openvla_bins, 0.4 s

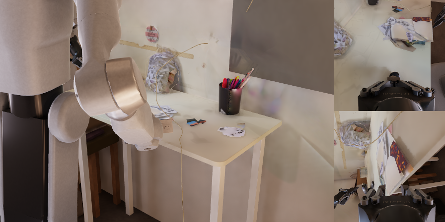R -116 48 1355, -20 -1 98, 8 100 2, 35. L -280 -127 1610, 58 82 4, -44 35 -83, 0. Camera 596, 0 -92 -39

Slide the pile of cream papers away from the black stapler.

139 122 140 128 128 128 89 128 128 128 128 128 128 0
